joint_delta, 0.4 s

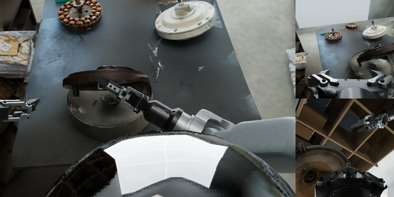R joints 26 72 -100 75 -17 -21 58, 590 162 228, 39 87 31, -59 -3 81, 12. L joints 86 -1 -54 -118 -96 31 -16, 546 328 227, 80 -21 -56, -26 -97 -1, 101. Camera -12 -1 866, 65 7 -76, 5 -100 -5

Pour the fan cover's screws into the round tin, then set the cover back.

R561485586549672593279488
